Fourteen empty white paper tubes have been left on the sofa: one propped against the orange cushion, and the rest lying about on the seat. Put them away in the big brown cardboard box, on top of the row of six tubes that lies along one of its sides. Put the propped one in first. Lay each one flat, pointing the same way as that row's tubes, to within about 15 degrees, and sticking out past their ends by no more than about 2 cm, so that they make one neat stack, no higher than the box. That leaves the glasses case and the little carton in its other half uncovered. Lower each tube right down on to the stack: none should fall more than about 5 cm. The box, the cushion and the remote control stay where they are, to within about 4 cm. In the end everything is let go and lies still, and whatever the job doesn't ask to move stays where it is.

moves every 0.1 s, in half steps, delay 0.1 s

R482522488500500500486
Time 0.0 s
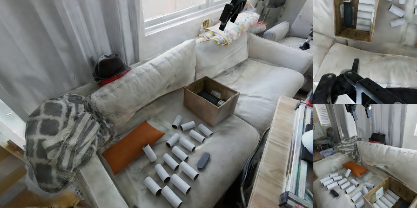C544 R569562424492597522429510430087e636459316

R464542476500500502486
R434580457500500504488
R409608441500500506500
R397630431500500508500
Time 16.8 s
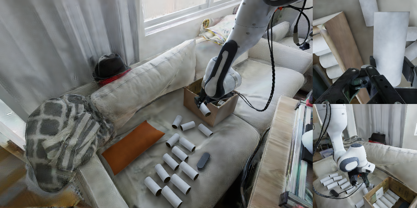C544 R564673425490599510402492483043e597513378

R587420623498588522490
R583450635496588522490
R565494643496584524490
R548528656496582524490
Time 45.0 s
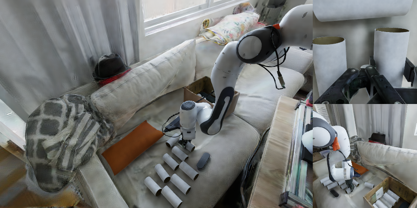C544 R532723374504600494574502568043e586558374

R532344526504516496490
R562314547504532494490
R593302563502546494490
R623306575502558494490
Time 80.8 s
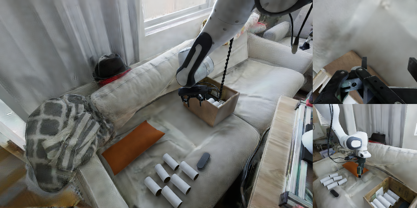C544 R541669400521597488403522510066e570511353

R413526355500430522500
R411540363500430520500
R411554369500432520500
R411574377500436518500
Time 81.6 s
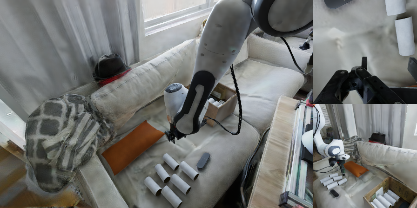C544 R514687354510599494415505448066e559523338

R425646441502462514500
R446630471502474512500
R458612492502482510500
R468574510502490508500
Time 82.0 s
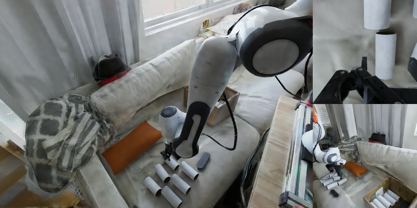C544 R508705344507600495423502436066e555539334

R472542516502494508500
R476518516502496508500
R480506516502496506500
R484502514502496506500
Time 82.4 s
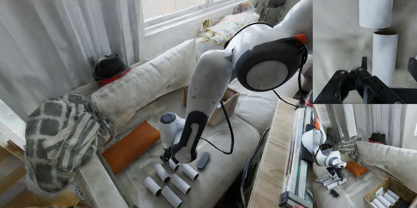C544 R506710344506600495424501435066e555546333

R488502514
R492504512
R496506510
R500504506
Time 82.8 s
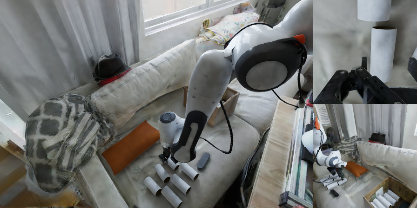C544 R504710345504600496425500434066e556547334

R500502502
hold
hold
hold
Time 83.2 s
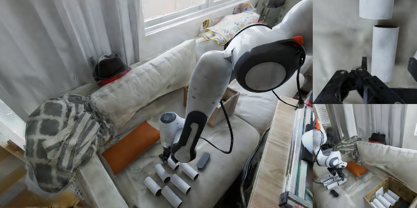C544 R504711346503600496425500434066e556550334

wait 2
R500524498
R500548496
R500568496
R498578496
R496566496
R494548498
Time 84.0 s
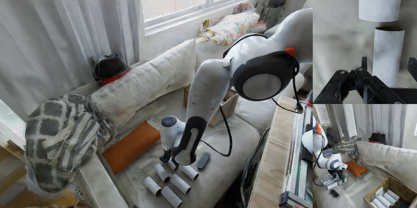C544 R505720345503600496425500433066e557555333

R492528498500502500460
R492514498500502498460
R494506498500502498460
R496502498500502498460
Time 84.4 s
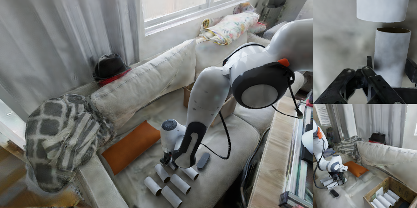C544 R504723346502600496425499433044e558560333

R502472498500502496460
R506444498500502496460
R516396514500508496460
R528352530500512494490
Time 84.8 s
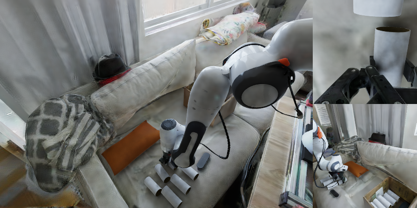C544 R503720346502600497425499433043e557555334

R553324559500524492490
R577312583498534490490
R605320601498544490490
R625332607496550488490
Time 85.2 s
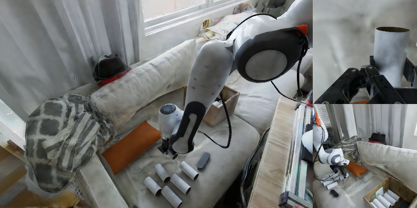C544 R507696362502600498416501445043e559534340

R639348605496554486490
R641358603496558486490
R641372601496562486490
R637380601496564488490
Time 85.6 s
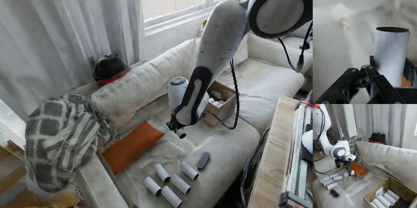C544 R524679383507600498405506470043e566517349

R635394605496566488490
R633404609496568488490
R629418615496570490490
R625430617496570490490
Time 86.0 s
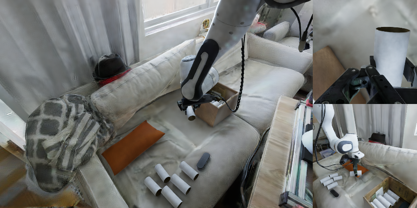C544 R541668402511599496401511498043e573508355

R619446621496570490490
R611458627496568492490
R599474635496568492490
R593488643496566492490
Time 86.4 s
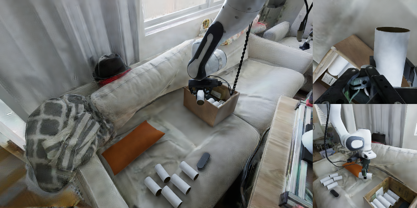C544 R560661424514599492406516530043e580506362

R584514649496562492490
R576538651496560494490
R553570637496554494490
R533594624496548494490
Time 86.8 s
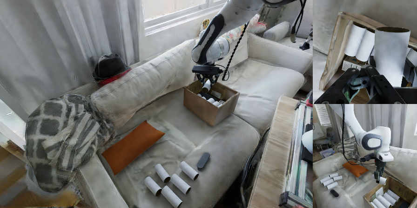C544 R574661446515598488420519556043e586516371

R505624594496540494490
R483644572498536496490
R468658544498532496490
R462662524498530496490
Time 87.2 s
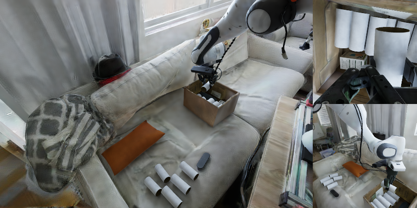C544 R576681458516597484433523570043e590540379

R466646512498522500490
R474628508500516502490
R482596506500510504490
R488568508498508504490
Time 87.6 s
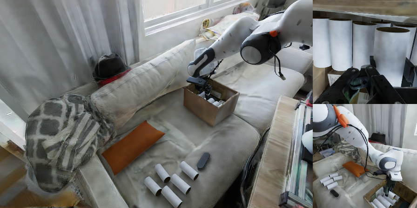C544 R574698457517597483437524574043e593559379

R490538508498508504490
R492516510498508504490
R494504510500506504490
R496498506498506502490
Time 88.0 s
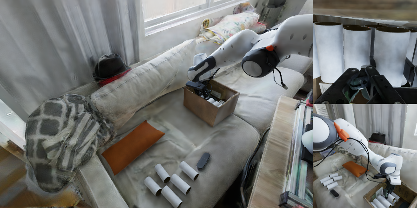C544 R572703458516597483437523574043e597569378

R498496504498506502490
R500498502498506502490
hold
hold
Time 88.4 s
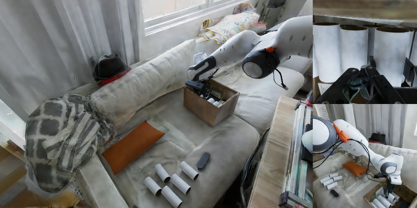C544 R572703459515597482438523575043e598570378

hold
hold
hold
hold
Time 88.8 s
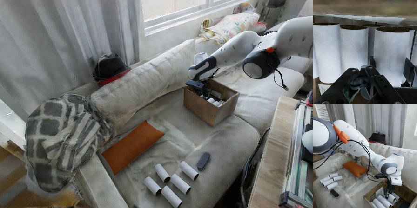C544 R572703459514597482439523576043e598571378

hold
R500498498500500500514
R500498498500500500509
R498476500500500500509
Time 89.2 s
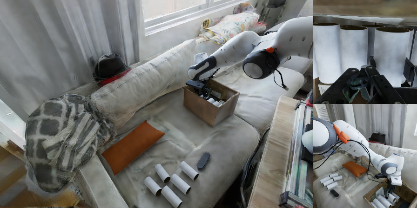C544 R572703459514597482439523576049e598570378

R496454502
R492412496500496500500
R490378490500492500500
R490354466498482502500
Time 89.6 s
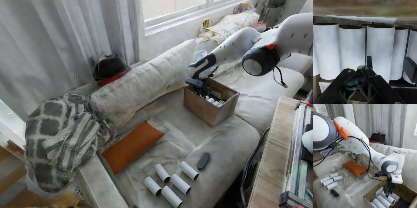C544 R570696461514598483438522576052e595562378

R493344440496476502500e442270493
R495350400494470504500e446260475
R497360366492464504500
R490384318490454504513
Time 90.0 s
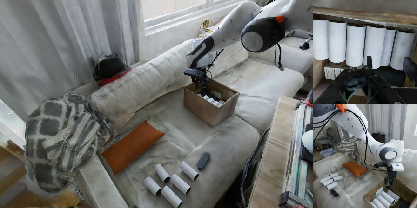C544 R564675460512598487430518569052e587539377

R490406280490446504513
R483434254490440504510
R483452242490434504500
R475466250494430506500
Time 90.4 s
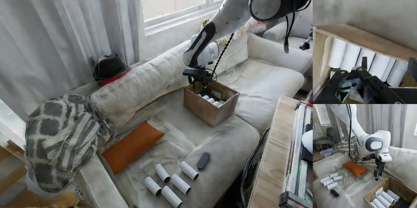C544 R556666429513598486412518545065e581515367

R466470266496426510500
R460476278496424512500
R456482288496422512500
R456492296496422512500
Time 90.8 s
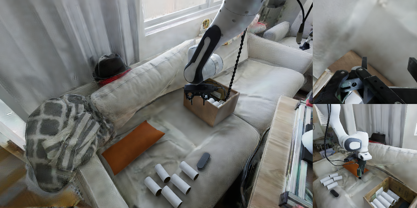C544 R546667397513598487402514511065e576505357

R454498300496422514500
R454510304496424514500
R454518308496426512500
R454532316496428512500
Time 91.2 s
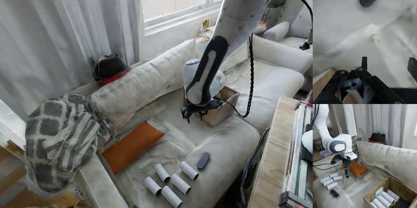C544 R538670371512599488402509481065e572504349

R452548320496432512500
R454576330496436512500
R458598338496440510500
R465616364498448510500
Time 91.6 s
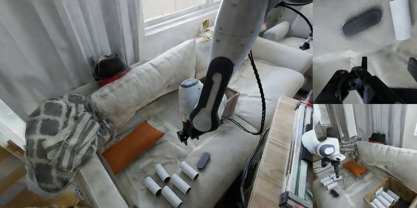C544 R531678344511599488412504452065e564511341

R467628388498454510500
R475618426498466508500
R482604454498476508500
R484566480500484506500
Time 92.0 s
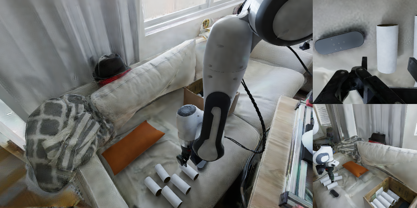C544 R528697330512599488421502439065e557525334

R484534492500488506500
R486512494500488506500
R488498494500488506500
R492496492500490506500
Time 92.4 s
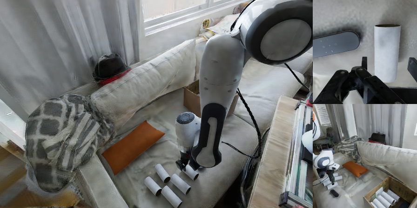C544 R527700330511599489421502438065e556531334

R496496492500490504500
R498496492500492504500
R502496492
R504496494
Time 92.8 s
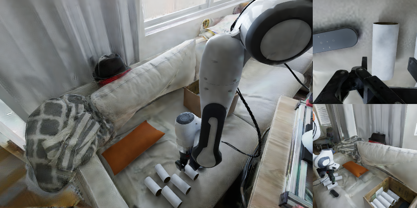C544 R526700329510599489424500435065e556531334

R506498494
R506498496
R504498498
hold
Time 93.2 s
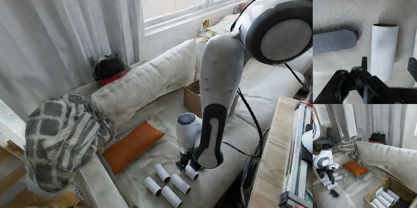C544 R526700329509599489424500435065e556531334

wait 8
R500520498
R502546494
R502564492
R500582492
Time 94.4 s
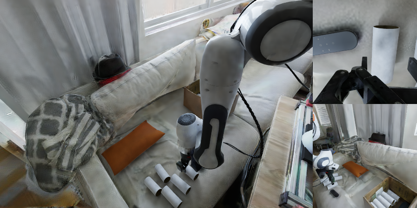C544 R527702328510599489424500435065e556533334

R496576496
R492564498
R488546502502502502460
R486532504502502502460
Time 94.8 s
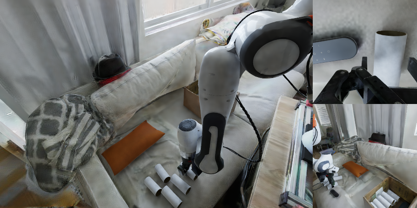C544 R528709327510599489424500435057e555539333

R486524504502502502460
R490520504502502502460
R494490506502502500460
R498460508500502500460
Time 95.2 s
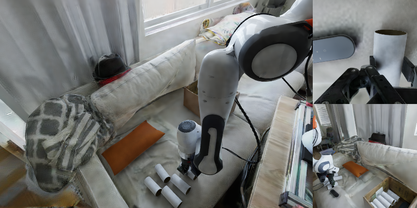C544 R527709327509599489424500435043e555538333

R504412524502506500460
R512366538502512500490
R535338570502522498490
R555324595502532498490
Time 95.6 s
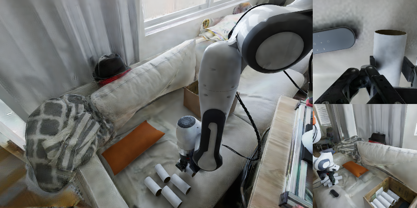C544 R525696333507599491421500439043e558528337

R577334623500540496490
R591350635500546496490
R599370643500550496490
R601386643500552496490
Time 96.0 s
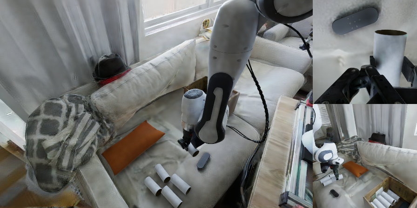C544 R534678357504600492409500458043e568510347

R597402643500556496490
R593412641500558496490
R587424643500560496490
R583434645500562498490
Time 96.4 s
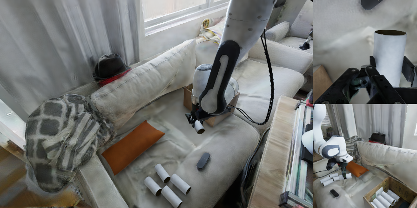C544 R545668379502600494402501482043e578501356

R582446649500564498490
R576456653498564498490
R570468659498564498490
R564476663500564500490
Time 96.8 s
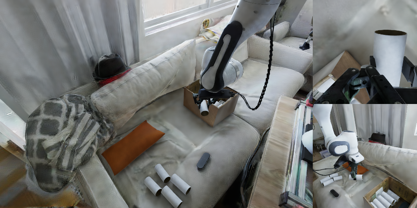C544 R558661404501600496401501514043e588498363

R558488665500564500490
R554500667500562500490
R548522670498560500490
R542538674498558500490
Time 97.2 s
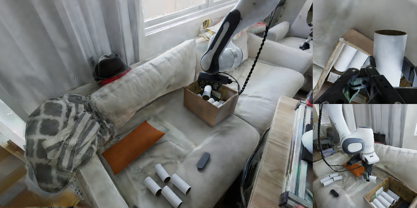C544 R569658434500600499412500548043e593503371

R528564670498554502490
R516584666500550502490
R493612642500544502490e487672556
R477634620498540500490
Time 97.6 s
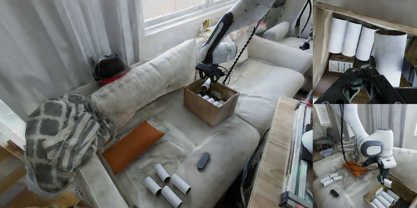C544 R573667456500600501426499568043e594519378

R463652588498532500490
R457660566500528500490
R464648544500518500490
R474632532498512502490
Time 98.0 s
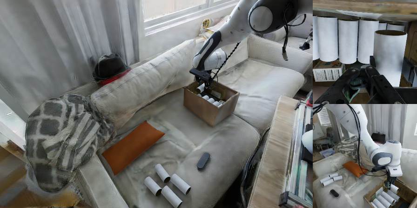C544 R568687464500600501435499576043e593541381

R482600524498506502490
R488572520
R494542518
R498522516498504502490
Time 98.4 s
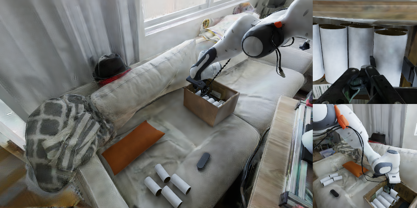C544 R566698465501600502435499576043e593554380

R502510512496504502490
R504504508496504502490
R506504504496504502490
R508504502494506502490
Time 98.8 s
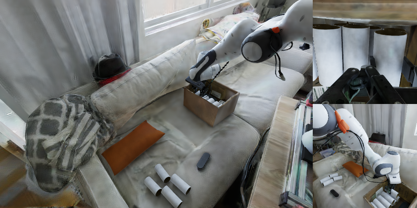C544 R565698467500600502436499577043e594557380

R508506502496504502490
R506504502
hold
hold
